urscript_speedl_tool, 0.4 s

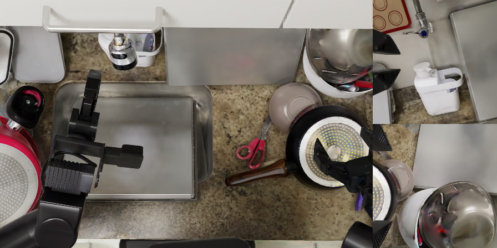R 350 1063 214, -20 59 78, 97 1 23, 103. L -203 982 319, 5 41 91, -24 89 -38, 24. Camera 1266, 0 98 22, 100 0 0

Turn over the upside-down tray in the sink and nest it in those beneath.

speedl(in_tool([0.000, 0.000, 0.000, 0.00, 0.00, 0.00]), a=5) # right
rq_move(0) # right
speedl(in_tool([-0.049, 0.233, -0.153, -0.09, 0.00, 0.04]), a=5) # left
rq_move(191) # left
